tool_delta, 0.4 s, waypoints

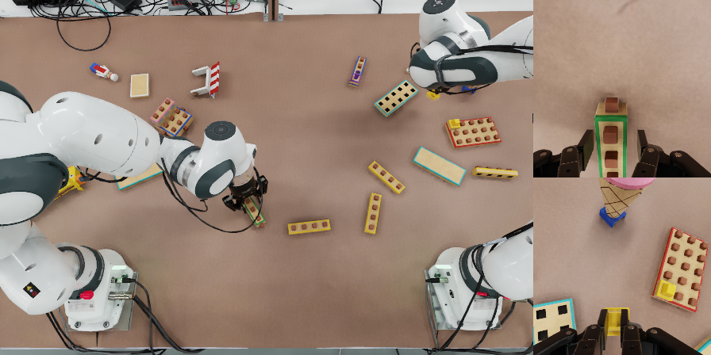R 531 920 648, 39 92 -3, 47 -22 -86, 17. L -61 1007 288, 15 97 -21, 85 -2 52, 50. Camera 1038, -1 94 35, 100 1 0

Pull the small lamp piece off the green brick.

R515507533498513536483 L530507436500503505499
